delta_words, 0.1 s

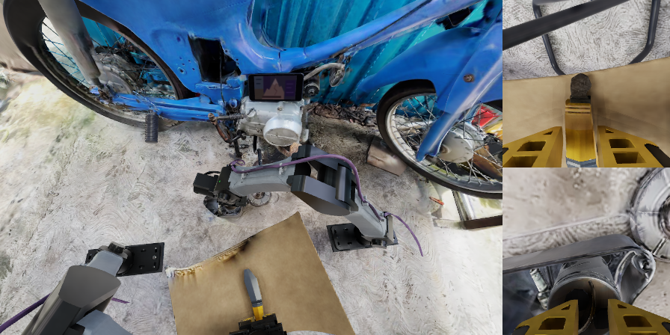R -32 723 206, 3 99 17, 99 -1 -10, 15. L 44 527 -122, 8 97 21, -97 13 -19, 19. Camera 810, 4 91 42, 100 -5 0

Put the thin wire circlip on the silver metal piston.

R right 1 up 29 near 2 tipnear 1 open 1 L right 2 down 4 near 1 tipnear 1 ccw 1 close 19
